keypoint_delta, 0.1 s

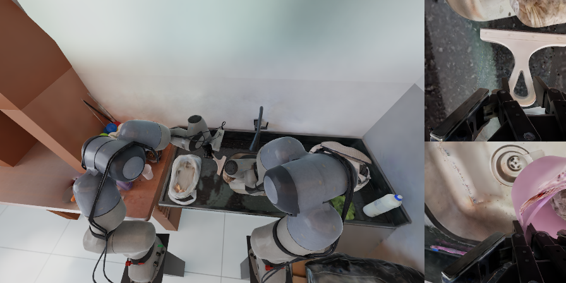R 194 984 541, 38 84 38, -92 31 23, 9. L -31 934 644, 22 97 4, -24 10 -97, 35. Camera 1058, -2 78 63, 100 3 0

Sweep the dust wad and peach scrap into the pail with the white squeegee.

R487476496494496514512491507 L451486480514495528498502460
